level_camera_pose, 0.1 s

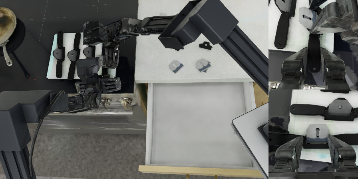R -245 813 442, -60 80 -4, -5 1 100, 47. L -242 823 378, -3 69 73, 100 0 5, 24. Camera 850, -15 92 36, 99 16 0
R439703360440580496495501600047 L439706345497569573600500505024

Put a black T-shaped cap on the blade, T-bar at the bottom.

R448695364442581497498502600036 L439706345497569573600500505012
